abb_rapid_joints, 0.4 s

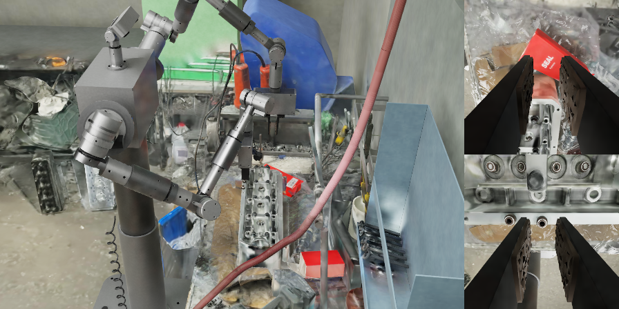R joints 155 -101 -102 -84 37 130 55, 378 -72 201, 0 0 -100, 5 -100 0, 18. L joints -68 91 84 -102 -28 -51 86, 459 145 248, 0 0 -100, 100 5 0, 19. Camera 487 -1560 1301, -9 82 -56, 99 10 0
T_ROB_R: MoveAbsJ [154.6,-101.3,-102.2,-83.9,37.1,129.7,54.7], vmax, fine, tool0;
T_ROB_R: g_MoveTo 17.6;
T_ROB_L: MoveAbsJ [-67.8,91.1,84.3,-102.3,-28.4,-51.4,86.3], vmax, fine, tool0;
T_ROB_L: g_MoveTo 18.8;

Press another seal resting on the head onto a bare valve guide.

T_ROB_R: MoveAbsJ [152.7,-103.1,-101.7,-83.9,33.6,129.1,53.0], vmax, fine, tool0;
T_ROB_R: g_MoveTo 18.6;
T_ROB_L: g_MoveTo 18.6;
